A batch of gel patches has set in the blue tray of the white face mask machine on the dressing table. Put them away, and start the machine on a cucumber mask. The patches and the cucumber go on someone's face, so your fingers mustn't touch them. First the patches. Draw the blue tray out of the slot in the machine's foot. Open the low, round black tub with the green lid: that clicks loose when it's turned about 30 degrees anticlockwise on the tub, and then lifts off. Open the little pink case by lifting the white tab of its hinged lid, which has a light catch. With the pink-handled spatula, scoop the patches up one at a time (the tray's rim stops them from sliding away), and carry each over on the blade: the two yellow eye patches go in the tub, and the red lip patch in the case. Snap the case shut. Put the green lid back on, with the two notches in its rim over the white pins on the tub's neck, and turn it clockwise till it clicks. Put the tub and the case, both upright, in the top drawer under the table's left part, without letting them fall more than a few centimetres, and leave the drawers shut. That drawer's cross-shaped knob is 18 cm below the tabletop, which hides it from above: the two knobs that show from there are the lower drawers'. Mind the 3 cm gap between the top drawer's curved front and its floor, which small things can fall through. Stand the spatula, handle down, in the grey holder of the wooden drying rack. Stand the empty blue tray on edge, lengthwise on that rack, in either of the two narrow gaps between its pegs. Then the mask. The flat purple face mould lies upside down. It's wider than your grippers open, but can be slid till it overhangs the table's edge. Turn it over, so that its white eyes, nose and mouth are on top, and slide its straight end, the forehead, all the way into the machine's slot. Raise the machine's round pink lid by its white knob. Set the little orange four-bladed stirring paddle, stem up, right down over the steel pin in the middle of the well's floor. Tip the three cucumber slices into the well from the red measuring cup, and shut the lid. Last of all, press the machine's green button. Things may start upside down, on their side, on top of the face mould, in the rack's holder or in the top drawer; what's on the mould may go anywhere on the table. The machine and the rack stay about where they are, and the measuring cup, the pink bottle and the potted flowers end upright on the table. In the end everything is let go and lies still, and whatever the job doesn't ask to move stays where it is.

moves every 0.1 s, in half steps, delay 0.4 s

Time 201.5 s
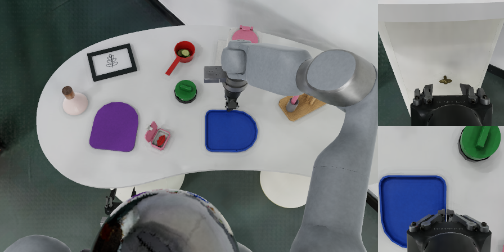C568 R534785380500600501501499600003e575649328 L446829330504553585600500495060e386724230

R500456498530500500497 L501506508e511508495
R493452493532498500497
R493452491534498500497 L502500498498500502460
R491452489532498502497e528460478 L502500498500500502460
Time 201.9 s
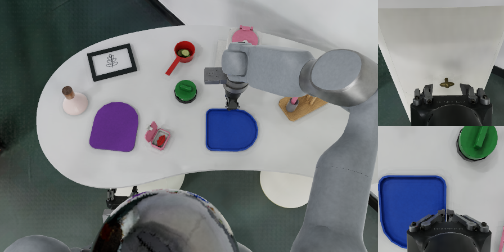C568 R535784381501600508502492600004e578648327 L446833336504553585600500495060e389727233

R493456489532500502497e516462482 L504498501502500500460
R499456494534498498497 L500498502500500500467
R500464488530498498497 L500498502500500500467
R497466490528500500497 L500498500500500500467
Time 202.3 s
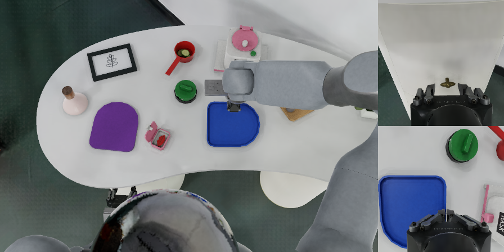C568 R535774382502594533502467594004e588641322 L446834336503553585600501495042e390728233

R508460513514500500497e487458492
R520456532e478438489
R520450550
R532454544512496500497 L501498490
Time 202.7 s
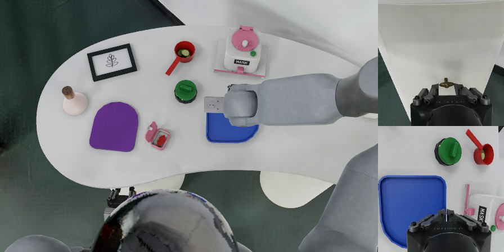C568 R535765382502583555502444583004e591636319 L447834336503553585600501495034e390728233

R541456539519490504497e509456475 L499498480
R551460534517492504497e507454473 L499498474
R554458531520490501497 L499498464
R556458527523488505497 L500498456
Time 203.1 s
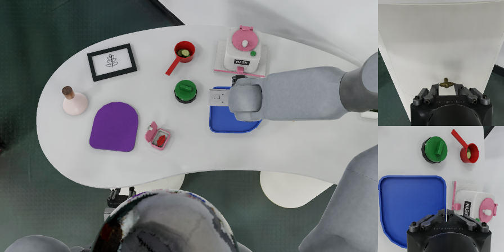C568 R538757388501581559501441581004e590627316 L447834336503553585600501495034e390728232

R559470517519492506497 L500498456
R559470519519492506497 L500498450
R559468519521490505497 L500498439
R567468518521492505497 L500498436e504486455
